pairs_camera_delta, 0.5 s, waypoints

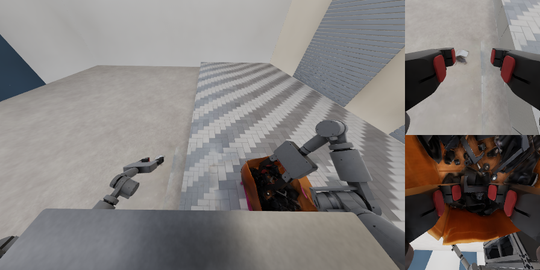R 411 291 752, -32 71 63, 14 69 -71, 52. L -416 214 996, 0 -2 100, 100 0 0, 106. Base. Camera 976, 1 -72 -70

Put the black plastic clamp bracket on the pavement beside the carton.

R: position x=+0 y=-17 z=-17 rotation rx=+0.0 ry=-0.1 rz=-0.1 grip=-11 | L: position x=+0 y=+0 z=+0 rotation rx=+0.1 ry=+0.0 rz=+0.0 | base forward=+0 left=+0 turn_left=+0.0
